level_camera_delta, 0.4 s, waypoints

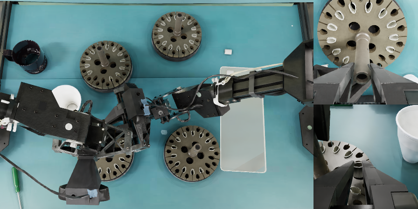R -122 729 147, -91 33 -26, -27 1 96, 8. L -120 688 101, -1 100 1, -100 -1 2, 16. Camera 797, 1 96 28, 100 -1 0

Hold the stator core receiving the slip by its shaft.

R498510501501500499492 L500500500500500500484
